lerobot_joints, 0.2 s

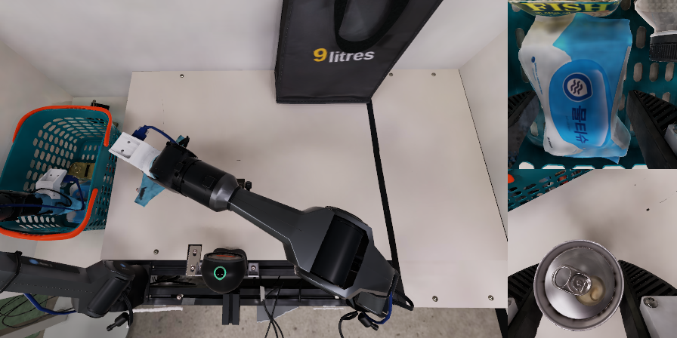R joints 60 120 -107 0 50 1, 260 205 266, 24 47 -85, 88 -47 -1, 57. L joints 55 120 -53 -24 24 82, 216 541 39, 18 0 -98, -7 -100 -1, 84. Camera 92 -33 827, 29 1 -96, 0 -100 -1
{"right_j1.pos": 60.2, "right_j2.pos": 120.4, "right_j3.pos": -106.8, "right_j4.pos": 0.0, "right_j5.pos": 49.7, "right_j6.pos": 0.9, "right_grip.pos": 60, "left_j1.pos": 55.1, "left_j2.pos": 119.6, "left_j3.pos": -53.5, "left_j4.pos": -24.1, "left_j5.pos": 24.0, "left_j6.pos": 81.6, "left_grip.pos": 89}

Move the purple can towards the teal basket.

{"right_j1.pos": 60.4, "right_j2.pos": 121.0, "right_j3.pos": -106.3, "right_j4.pos": -0.4, "right_j5.pos": 48.7, "right_j6.pos": 1.0, "right_grip.pos": 49, "left_j1.pos": 55.3, "left_j2.pos": 120.2, "left_j3.pos": -53.1, "left_j4.pos": -24.4, "left_j5.pos": 23.9, "left_j6.pos": 81.3, "left_grip.pos": 77}
